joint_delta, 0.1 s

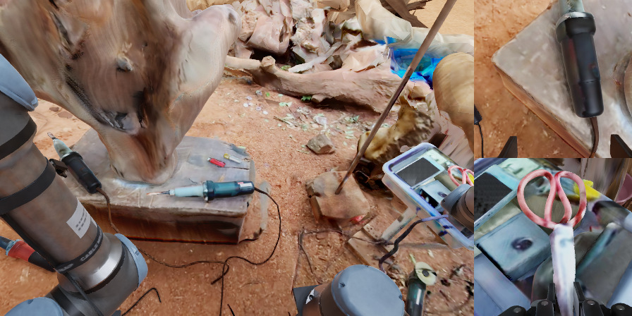R joints -156 -101 -133 -6 114 -35, 190 -789 242, 56 -27 -78, -43 -91 0, 21. L joints -43 -102 -138 -15 71 11, 468 480 161, 41 -4 -91, 49 -83 26, 88. Camera -113 1 886, 66 -13 -74, -13 -99 6

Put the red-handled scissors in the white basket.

R499485495520501499480
